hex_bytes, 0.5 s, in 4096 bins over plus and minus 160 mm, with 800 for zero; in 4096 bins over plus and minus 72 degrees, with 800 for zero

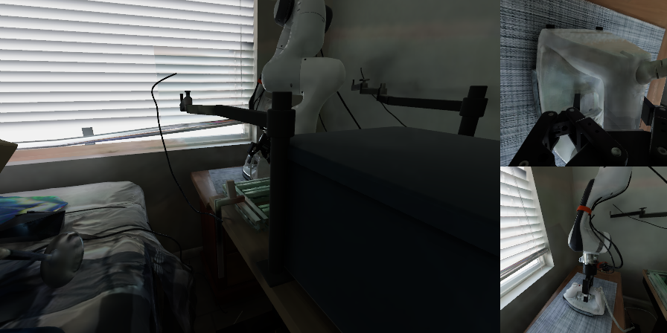R 23 389 1203, -47 86 -21, -78 -51 -35, 69. Camera 468, 0 31 95, 100 0 0

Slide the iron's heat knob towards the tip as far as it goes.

7E97E77F7800800800324
